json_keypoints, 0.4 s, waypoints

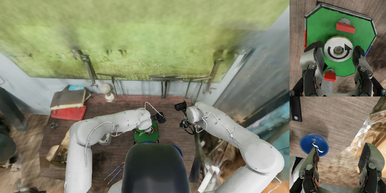R 435 -255 210, 9 3 -100, 34 -94 0, 79. L 429 -30 129, 7 -20 -98, -93 -37 1, 51. Camera 78 20 1211, 49 -1 -87, 1 -100 2
{"right": {"points": [424.1, -258.0, 329.3, 417.5, -208.0, 209.7, 451.7, -301.1, 210.0]}, "left": {"points": [420.2, -6.0, 246.3, 396.0, -43.2, 129.2, 462.3, -16.5, 128.8]}}

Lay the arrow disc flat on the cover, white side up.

{"right": {"points": [424.0, -257.9, 329.2, 417.2, -207.5, 209.6, 451.7, -301.4, 209.9]}, "left": {"points": [419.9, -6.6, 242.5, 414.5, -36.1, 125.3, 443.3, -24.4, 125.1]}}
